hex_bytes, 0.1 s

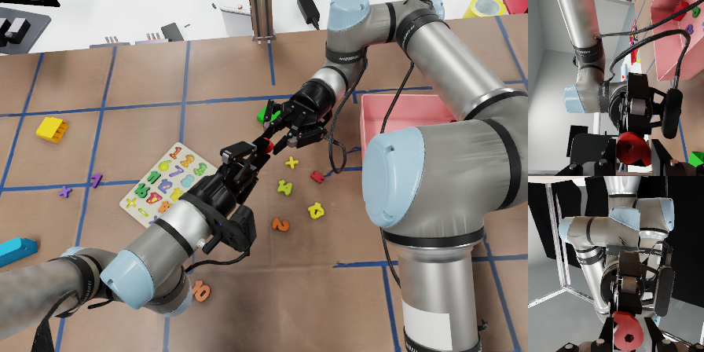R -23 554 312, -59 -21 -78, 80 -2 -60, 27. L -37 546 295, 60 21 78, 0 97 -26, 32. Camera 808, -6 91 41, 100 6 0

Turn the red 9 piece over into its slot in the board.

800800800800800800F3F800800800800800800FFF
